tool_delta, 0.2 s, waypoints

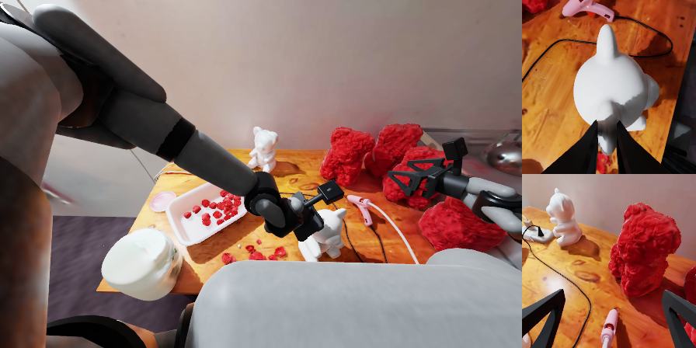R 414 356 364, -45 34 83, 88 0 48, 89. L 146 429 236, 61 76 23, 35 0 -94, 15. Base. Camera 621, 1 72 69, 100 -1 0

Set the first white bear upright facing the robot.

R500500500500500500499 L504500497498500500494 B500500500
